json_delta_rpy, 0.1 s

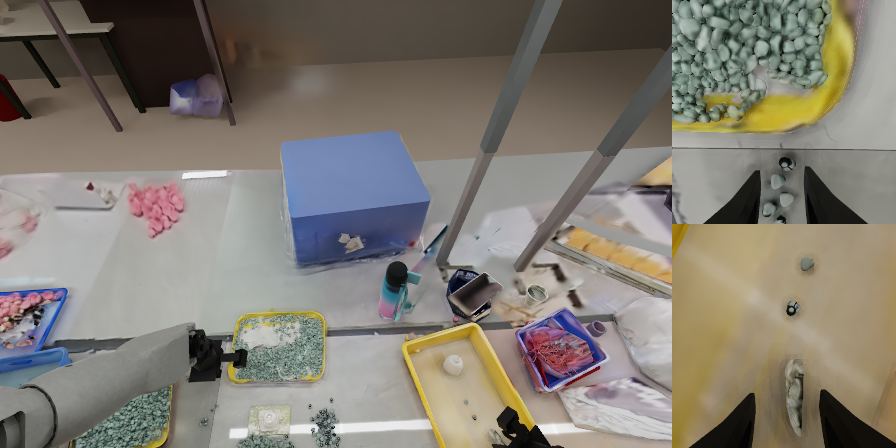R 271 -322 44, 39 30 -87, 61 -79 0, 40. L 446 410 29, 1 0 -100, -100 -4 -1, 27. Base. Camera 160 62 995, 64 1 -76, -1 -100 -2

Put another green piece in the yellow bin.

{"right": {"position": {"x": 3.9, "y": 3.4, "z": 11.9}, "rotation": {"roll": 0.4, "pitch": -0.4, "yaw": -0.2}, "grip": 0.45}, "left": {"position": {"x": -0.2, "y": -0.1, "z": -1.7}, "grip": 0.31}}
